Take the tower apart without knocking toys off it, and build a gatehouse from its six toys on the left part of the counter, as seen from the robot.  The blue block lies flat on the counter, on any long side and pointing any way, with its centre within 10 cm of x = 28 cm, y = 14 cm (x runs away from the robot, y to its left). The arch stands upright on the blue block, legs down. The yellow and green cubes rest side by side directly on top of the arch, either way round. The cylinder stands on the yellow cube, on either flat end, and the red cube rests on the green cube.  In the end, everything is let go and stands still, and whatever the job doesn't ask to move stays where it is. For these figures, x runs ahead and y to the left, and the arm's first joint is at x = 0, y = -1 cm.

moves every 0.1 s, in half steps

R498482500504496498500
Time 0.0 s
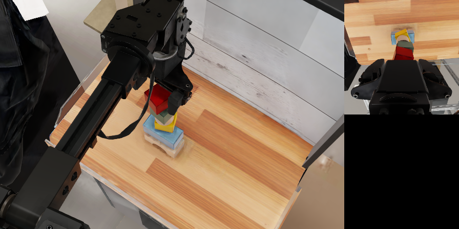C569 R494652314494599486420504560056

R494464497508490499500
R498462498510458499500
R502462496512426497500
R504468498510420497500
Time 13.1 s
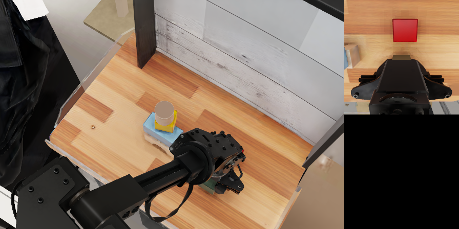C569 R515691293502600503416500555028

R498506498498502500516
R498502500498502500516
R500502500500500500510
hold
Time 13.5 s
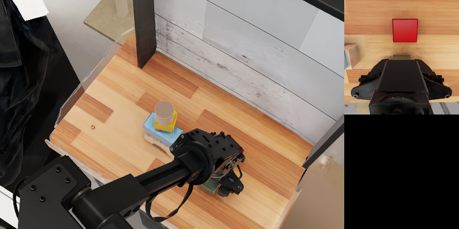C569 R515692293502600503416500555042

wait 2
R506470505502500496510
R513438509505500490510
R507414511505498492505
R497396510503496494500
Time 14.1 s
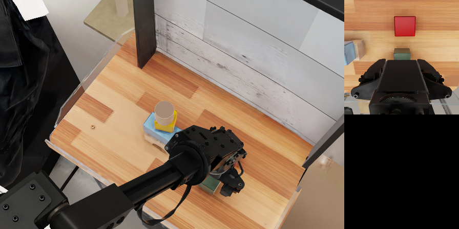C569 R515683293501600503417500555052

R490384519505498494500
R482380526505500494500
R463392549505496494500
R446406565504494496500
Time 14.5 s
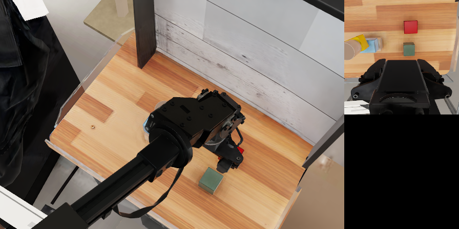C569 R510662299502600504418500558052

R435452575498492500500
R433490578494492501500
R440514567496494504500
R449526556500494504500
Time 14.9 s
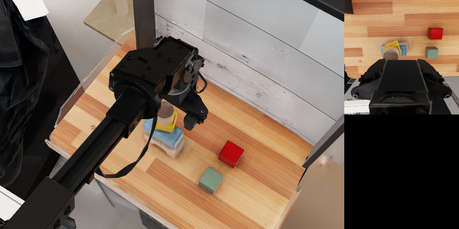C569 R499660311501600502418500557052

R469528527
R485528509498496500500
R492516503
R492506501
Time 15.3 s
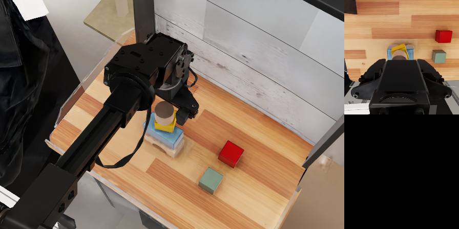C569 R497663314502600502417500556052

R494500501
R496500504
R496500504
R496500504
R496500502
hold
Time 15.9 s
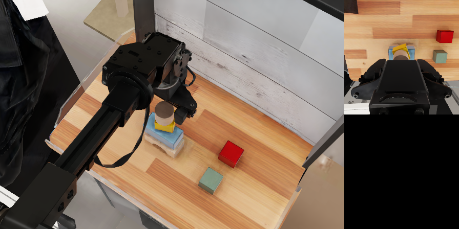C569 R497663314502600502417500555052

hold
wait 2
R500512500
R498524500
R496534496
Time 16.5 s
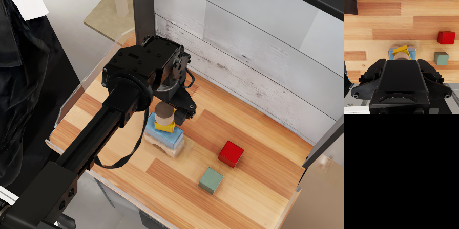C569 R497666314502600503417500555052

R496534496
R500524496496500500500
R504514496
R502508498498500500467
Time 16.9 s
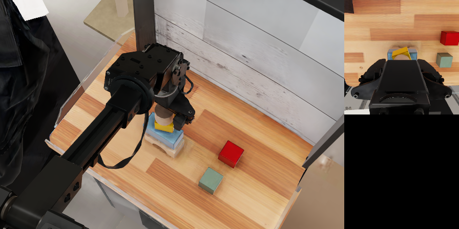C569 R497670314502600502417500555045

R500504500500500500467
R500502498500500500481
R500502498500500500491
R500502498498500500491
R500502498498500500491
R502468500506502499490
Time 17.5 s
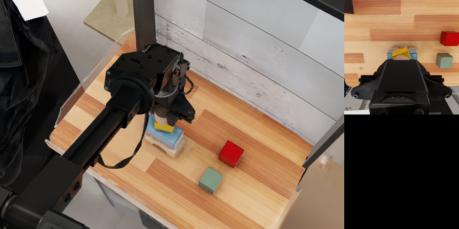C569 R497670314502600502417500555029

R504434504512504499490
R514436505508502499490
R522444504506498499490
R552488507500498502490
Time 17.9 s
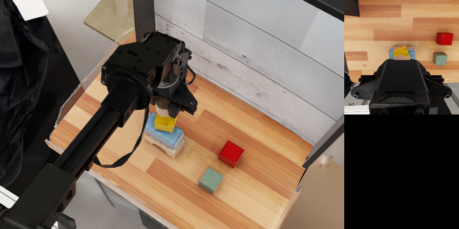C569 R499662315503600505416500554029

R582524505492500503490
R600550505494504503490
R604572503496504502490
R584582500
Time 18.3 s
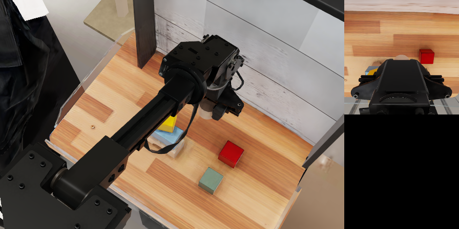C569 R515672317502600502416500554029

R562592500
R531586495
R511576491498502504490
R505552490
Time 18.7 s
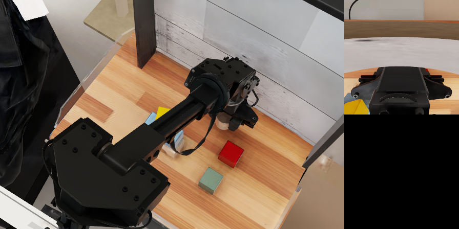C569 R521687318502600502416501555029

R505536492
R507516495
R506504497
R504500496
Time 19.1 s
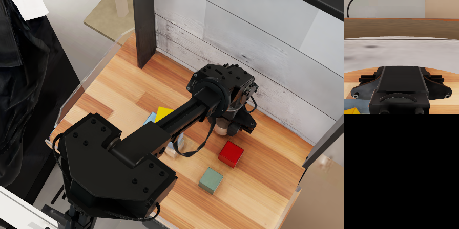C569 R521690317501600501416500555029

R504500496
R504500496
R506498499
R504500498
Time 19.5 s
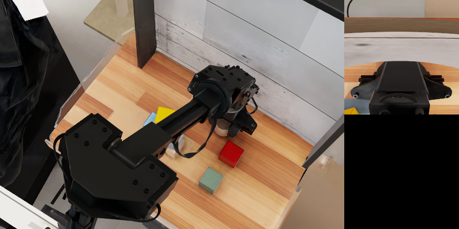C569 R521690317501600502416500555029

hold
hold
hold
R502504500
R504508500
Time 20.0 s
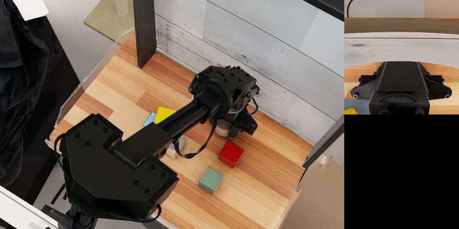C569 R522691317501600502416500555029

R504508500500502500515
R502504500500502500515
R500502500500500500510
hold
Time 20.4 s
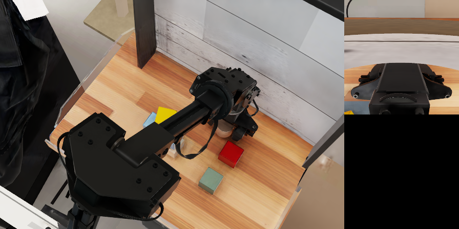C569 R522692317501600502416500555042

hold
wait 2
R501462508505496494510
R503424516507494491510
R493402509505486494506
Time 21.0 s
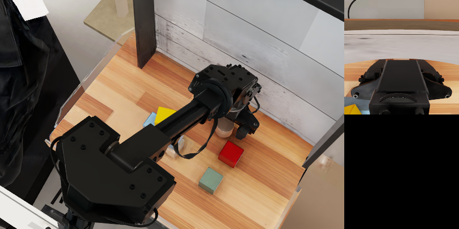C569 R522686317502600503416500554052

R482386502502478496500
R458388496500476496500
R434396492500474498500
R408422492500472498500
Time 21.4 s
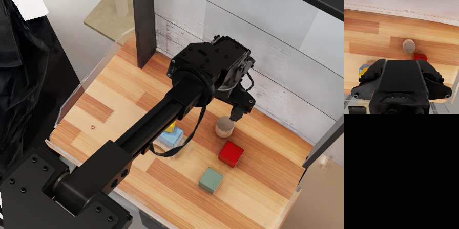C569 R514666316503600505409500542053

R392446490502476496500
R406490492502474498500
R428520500502470498500
R460546498496480502500
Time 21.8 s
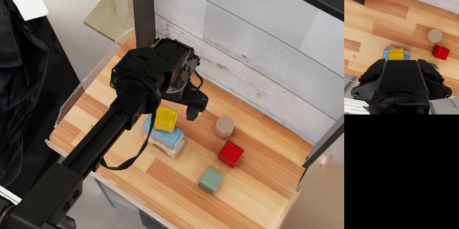C569 R499665315502600505404500527053

R480558496488488505500
R492538497490494503500
R494518497494494501500
R494504499
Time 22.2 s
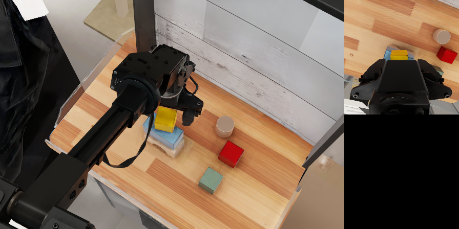C569 R498671314500600502403500524053

R494502499
R494500499
R494500499
R496500500
hold
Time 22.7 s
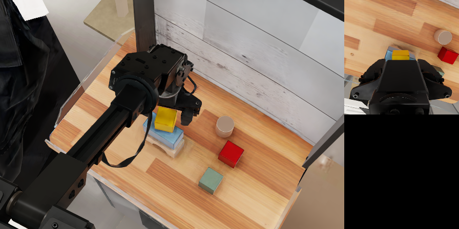C569 R497671314500600502403500523053

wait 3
R498512500
R496524502
R496532500
R498534498
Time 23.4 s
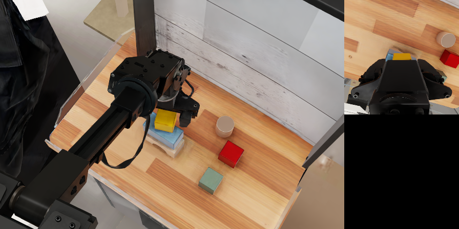C569 R497675315501600503403500522053

R502526496496500500500
R505516494496498498500
R502508498498500498466
R502506498498500500466
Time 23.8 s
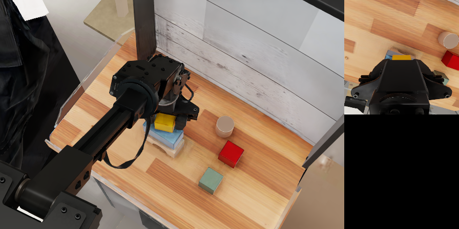C569 R497677314501600502402501522034

R500504498500500500480
R502502498500500500490
R502504500498500500490
R500504500498500500491
R504466502506506501490
R507430507512510499490
R509432487506516497490
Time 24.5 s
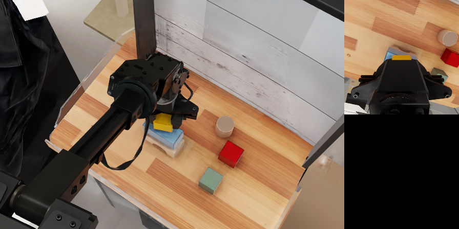C569 R497674314501600502403500523029

R509438467502522496490
R512476433502524498490
R520506407504524498490
R517554399498526502490
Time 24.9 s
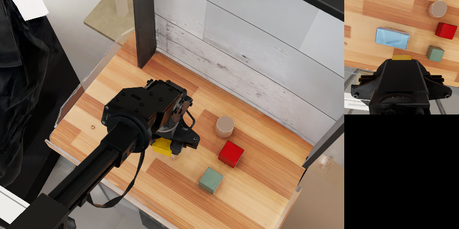C569 R498672301501600503407500537029

R516586411496528504490
R507586440495530506490
R502574472498532504490
R501556488498522504490
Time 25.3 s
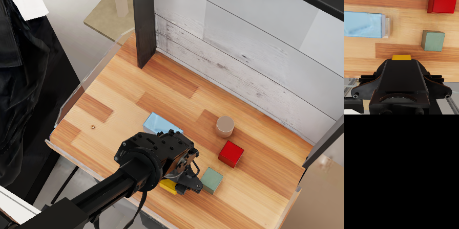C569 R499687292502600502414500551029

R501540492498512504490
R502518496500508502490
R502504496498506502490
R502500498500506500490
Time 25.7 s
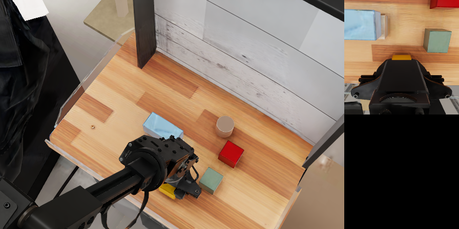C569 R499691291501600502415500553029

hold
R504498498
hold
R502504498
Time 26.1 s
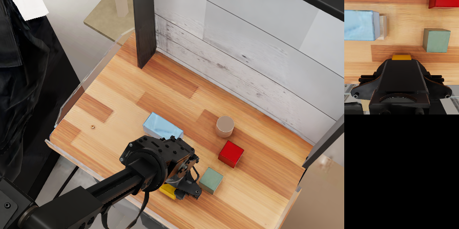C569 R499691291501600502416500554029

R502508500
R502506500500502500515
R500502498500502500515
R500502500500502500509
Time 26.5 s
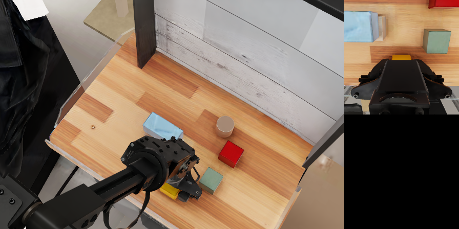C569 R500692291501600502416500554042

R502500500
hold
hold
R505474507504504496510
R511450513509506495510
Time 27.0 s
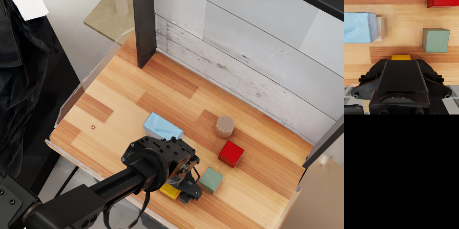C569 R500691291501600502417500556049

R509432515509534495506
R503422510505562494500
R500414524504570496500
R495410538504570496500
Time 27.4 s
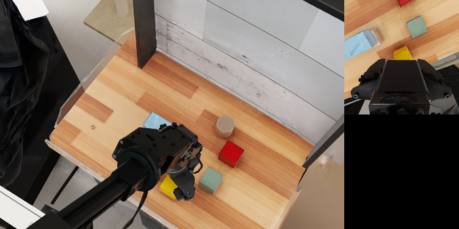C569 R500677293502600502456499590052

R491438559500568498500
R483470573496568502500
R481494579498568502500
R479518576498568502500
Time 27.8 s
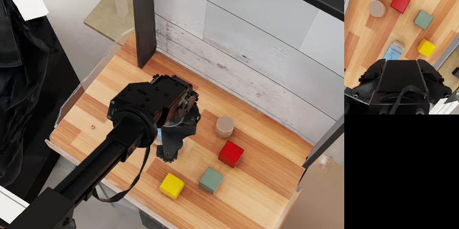C569 R498671307503600502513497599052

R479534550498566502500
R482544526496566502500
R493532513498544500500
R497518512502516498500
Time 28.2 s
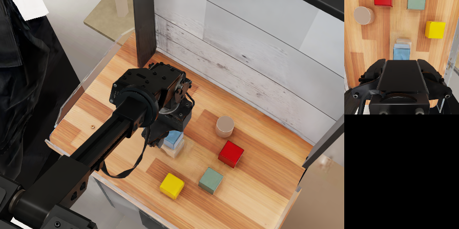C569 R497677312503600499552499586052

R497508510
R495502506
R495498506
R495498506
R493500505
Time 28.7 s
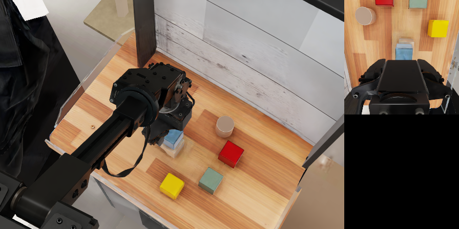C569 R497677312503600500553498585052

R496500504
hold
hold
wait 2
R497516494496502502500
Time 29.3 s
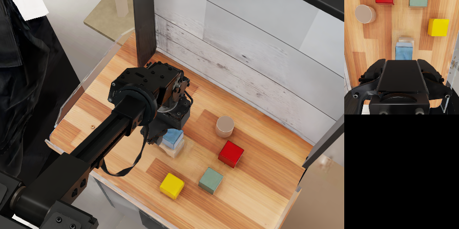C569 R496678313503600500553498585052

R491530489494502501500
R491536491
R495536493
R499526494
